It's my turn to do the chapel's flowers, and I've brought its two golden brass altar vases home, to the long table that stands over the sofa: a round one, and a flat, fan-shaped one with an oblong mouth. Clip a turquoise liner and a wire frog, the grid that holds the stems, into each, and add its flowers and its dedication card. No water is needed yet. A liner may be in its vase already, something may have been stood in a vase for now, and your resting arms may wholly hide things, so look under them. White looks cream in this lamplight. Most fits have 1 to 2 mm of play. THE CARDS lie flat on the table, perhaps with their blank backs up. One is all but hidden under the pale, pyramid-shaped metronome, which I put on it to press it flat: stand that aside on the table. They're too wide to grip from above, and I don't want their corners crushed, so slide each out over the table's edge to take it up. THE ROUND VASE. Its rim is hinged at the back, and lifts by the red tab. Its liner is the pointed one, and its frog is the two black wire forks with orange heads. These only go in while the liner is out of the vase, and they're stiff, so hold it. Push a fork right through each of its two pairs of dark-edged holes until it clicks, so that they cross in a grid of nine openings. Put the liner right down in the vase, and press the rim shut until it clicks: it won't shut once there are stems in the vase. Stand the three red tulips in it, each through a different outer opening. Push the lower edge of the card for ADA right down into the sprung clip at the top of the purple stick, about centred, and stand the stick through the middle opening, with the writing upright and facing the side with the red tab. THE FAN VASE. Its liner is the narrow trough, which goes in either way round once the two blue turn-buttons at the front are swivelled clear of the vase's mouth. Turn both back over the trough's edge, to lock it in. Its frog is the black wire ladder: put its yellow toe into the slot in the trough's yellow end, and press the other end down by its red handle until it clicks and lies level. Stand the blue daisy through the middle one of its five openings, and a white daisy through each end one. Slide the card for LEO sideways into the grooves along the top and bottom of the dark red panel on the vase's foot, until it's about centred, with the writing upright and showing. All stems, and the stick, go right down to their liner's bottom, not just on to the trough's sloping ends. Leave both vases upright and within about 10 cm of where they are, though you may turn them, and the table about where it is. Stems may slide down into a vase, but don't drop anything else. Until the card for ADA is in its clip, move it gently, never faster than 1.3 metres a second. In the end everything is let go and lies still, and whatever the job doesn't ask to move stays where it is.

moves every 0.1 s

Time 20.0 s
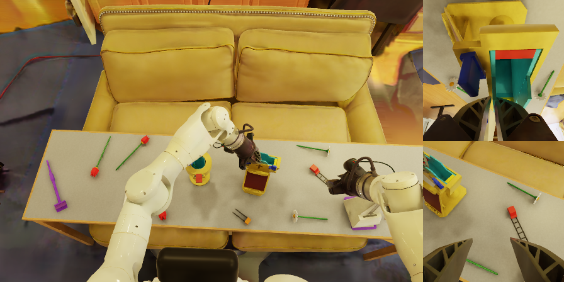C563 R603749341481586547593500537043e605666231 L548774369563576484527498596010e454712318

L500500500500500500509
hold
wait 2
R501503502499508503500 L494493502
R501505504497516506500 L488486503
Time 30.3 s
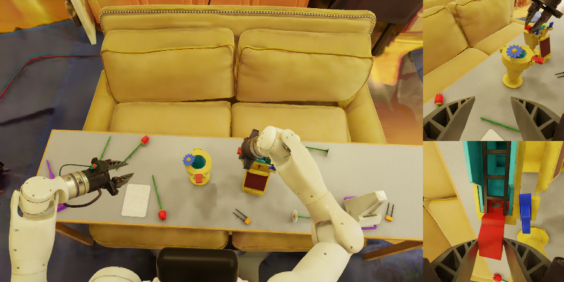C563 R526770379470589533473526407026e589727290 L429748351566557549560500420044e382730239

R507499500
R507500499
R505500498
R502503499499500498490
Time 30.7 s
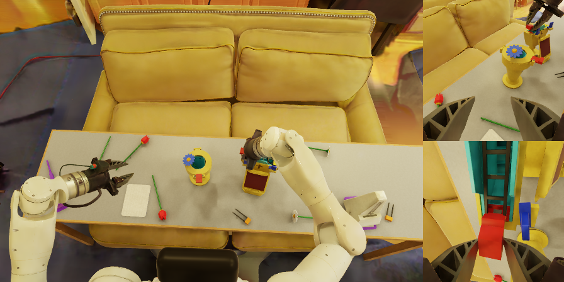C563 R528770379470589534473526407026e590726289 L429748351566557549560500420044e382730239

R500506500498500495490
R498508500498500494490
R498508500499500494490
R498508500499500495490
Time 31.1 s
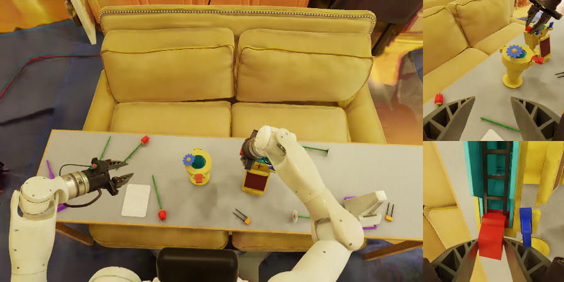C563 R528773379478592532475526407026e588725292 L429748351566557549560500420044e382730239

R498506500498500496490
R499506499498500496490
R499507499499500496490
R499505499
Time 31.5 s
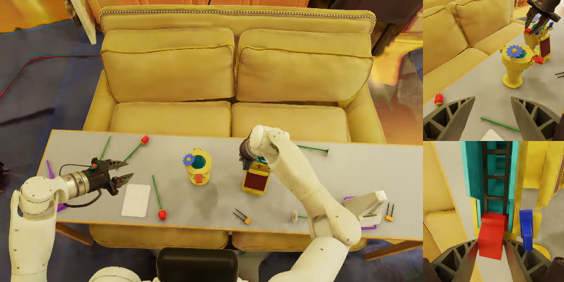C563 R528775379482594530476526406026e587724294 L429748351566557549560500420044e382730239

R499501499e501494502
R499501500e502494502
R501501501
hold
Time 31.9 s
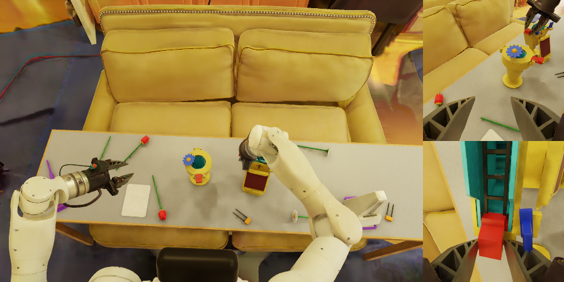C563 R528775379483594530476526406026e587722294 L429748351566557549560500420044e382730239

hold
hold
R500501499500500500514
R500500499500500500506
hold
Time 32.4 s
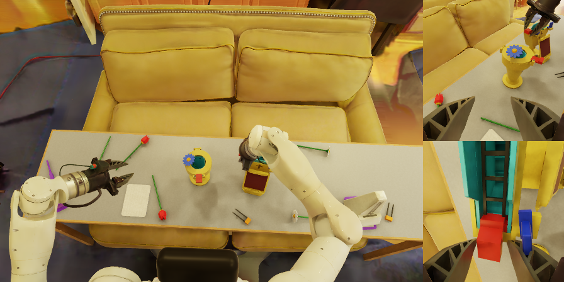C563 R528775379483594530476525406032e587722294 L429748351566557549560500420044e382730239

hold
hold
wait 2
R501491499
R502483498
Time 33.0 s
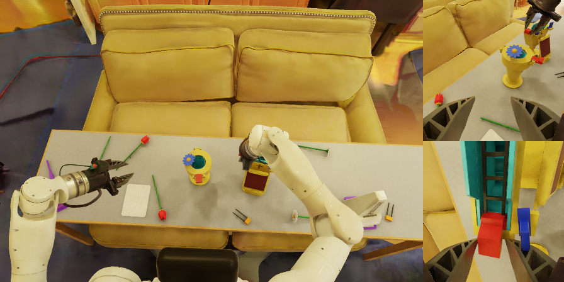C563 R528774379483594530476526406031e587722294 L429748351566557549560500420044e382730239

R500477496502488496500
R499476493504477493500
R499482492506470491500
R499489490507467489500
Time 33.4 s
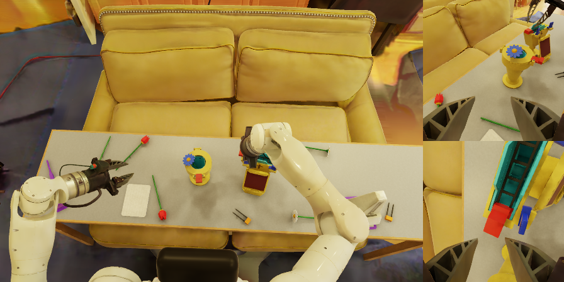C563 R527765376482594530513533406031e589716295 L429748351566557549560500420044e382730239

R499493488507466489495e507485499
R500493488507465489495e508485498
R502493490507465488500
R500493488506465489500
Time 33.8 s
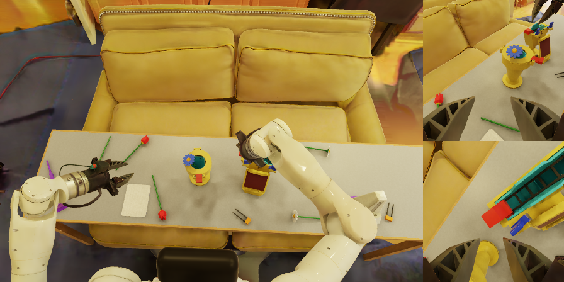C563 R527762371482594530563534430027e592711294 L429748351566557549560500420044e382730239

R502494488506465489500
R504495489507466489500
R504495489507466489500e510485494
R503495489507465489500e510482494
